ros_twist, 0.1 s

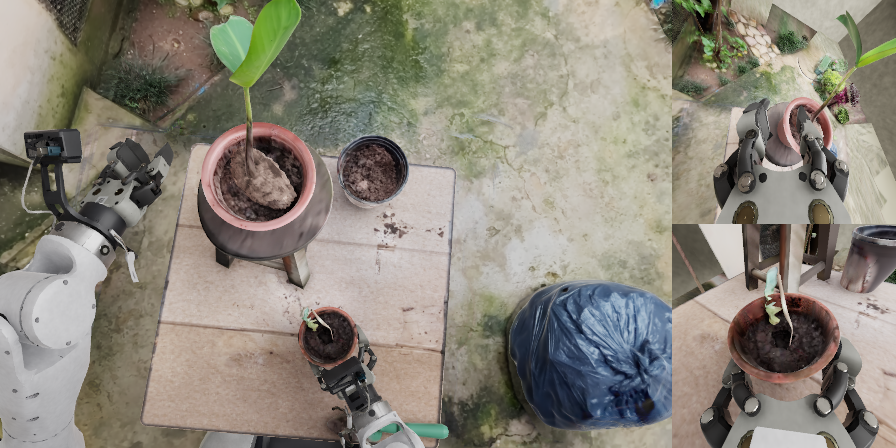R 301 4 60, 78 57 -24, 59 -81 0, 104. L 507 286 423, 90 -21 -38, 0 -87 48, 34. Camera 293 39 1117, 22 -1 -98, 13 -99 4

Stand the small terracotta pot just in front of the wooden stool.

right_twist: {linear: {x: 0.079, y: 0.206, z: -0.004}, angular: {x: -0.01, y: 0.04, z: 0.37}}
right_gripper: {position: 0.063}
left_twist: {linear: {x: 0.000, y: 0.000, z: 0.000}, angular: {x: 0.00, y: 0.00, z: 0.00}}
left_gripper: {position: 0.035}
